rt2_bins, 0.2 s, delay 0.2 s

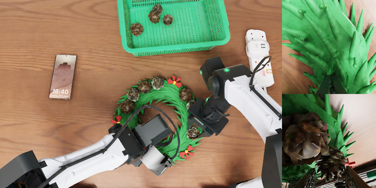R 195 -139 70, -32 27 -91, -68 -74 2, 31. L 158 7 45, 14 -20 -97, -73 64 -24, 0. Camera 34 30 899, 32 -1 -95, 0 -100 1

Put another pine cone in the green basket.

0 130 129 140 129 126 129 255 128 128 128 128 128 128 255
